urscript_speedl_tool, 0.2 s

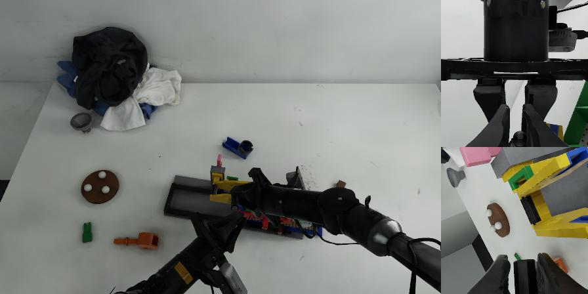R 41 614 301, -73 56 39, 37 81 -45, 16. L 36 580 229, 72 2 69, 38 82 -43, 8. Camera 774, 0 82 57, 100 0 0

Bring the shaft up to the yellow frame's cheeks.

speedl(in_tool([-0.004, -0.001, 0.004, 0.00, 0.00, 0.00]), a=5) # right
rq_move(185) # right
speedl(in_tool([-0.008, 0.011, -0.001, -0.03, -0.03, 0.01]), a=5) # left
rq_move(255) # left
